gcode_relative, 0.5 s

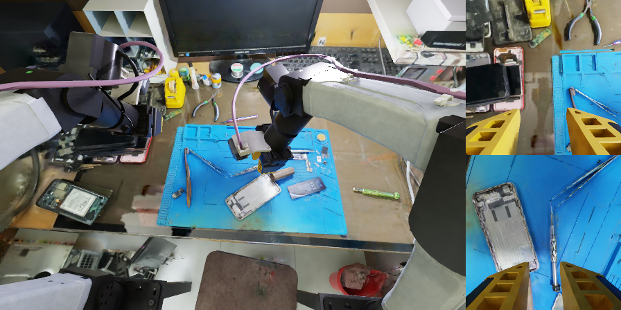R 309 -30 60, -16 34 -93, 92 38 -2, 27. L 352 240 143, 48 0 -88, 0 -100 0, 42. Camera 59 3 546, 48 6 -87, 7 -100 -3

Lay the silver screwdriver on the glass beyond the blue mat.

T1 G91 G1 X-0.1 Y3.2 Z-12.9 A0.0 B-0.3 C1.0 S27.0
